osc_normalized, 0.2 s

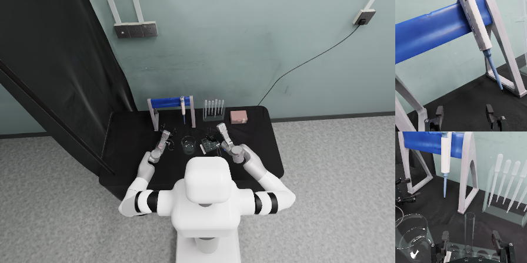R 486 -53 189, 78 50 -37, 54 -84 0, 69. L 578 240 108, 96 -25 -9, -27 -92 -30, 70. Camera -200 8 1322, 52 2 -85, 1 -100 -2

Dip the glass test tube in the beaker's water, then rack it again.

[-0.070, -0.041, 0.140, -0.001, 0.006, 0.001, -0.99, 0.000, 0.000, 0.000, 0.000, 0.000, 0.000, -1.00]
